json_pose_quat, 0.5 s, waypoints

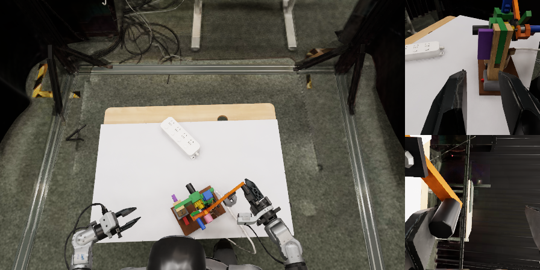R 263 -183 283, 87 48 -10, 9 5 100, 80. L 193 184 218, 47 -85 -25, -88 -48 0, 29. Camera 65 -42 1196, 38 0 -92, -3 -100 -1
{"right": {"position": [0.263, -0.183, 0.283], "rotation": [0.340, 0.375, 0.639, 0.579], "gripper": 0.080}, "left": {"position": [0.193, 0.184, 0.218], "rotation": [0.314, 0.679, -0.402, 0.528], "gripper": 0.029}}

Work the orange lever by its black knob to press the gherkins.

{"right": {"position": [0.277, -0.203, 0.210], "rotation": [0.343, 0.380, 0.641, 0.571]}, "left": {"gripper": 0.028}}
